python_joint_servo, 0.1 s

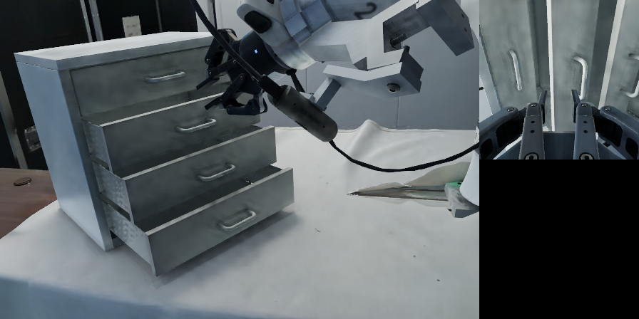R joints 32 -12 1 -152 -97 135 49, 484 166 270, 82 -31 -49, -42 27 -87, 31. Camera 243 750 409, 30 -88 -38, -95 -29 -8
arm.servo_j([0.558, -0.211, 0.022, -2.659, -1.685, 2.358, 0.850])
arm.gripper.move(0.031)

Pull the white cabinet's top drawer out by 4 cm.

arm.servo_j([0.524, -0.254, -0.027, -2.620, -1.663, 2.419, 0.732])
arm.gripper.move(0.032)
